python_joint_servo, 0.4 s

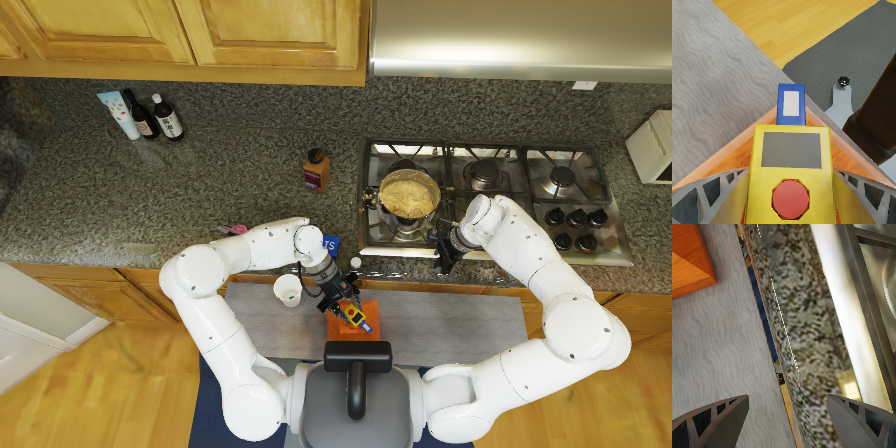R joints 71 -49 -79 -101 72 24 59, 401 -240 135, 8 24 -97, 95 -30 0, 42. L joints -37 -60 52 -104 -66 -16 -59, 259 -6 46, -44 -48 -76, -73 68 0, 44. Camera -99 27 1172, 51 2 -86, 2 -100 -1
right.servo_j([1.236, -0.857, -1.385, -1.768, 1.263, 0.428, 1.024])
right.gripper.move(0.042)
left.servo_j([-0.649, -1.050, 0.911, -1.818, -1.155, -0.279, -1.026])
left.gripper.move(0.044)

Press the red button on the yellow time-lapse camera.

right.gripper.move(0.084)
left.servo_j([-0.648, -1.049, 0.913, -1.818, -1.153, -0.281, -1.025])
left.gripper.move(0.058)
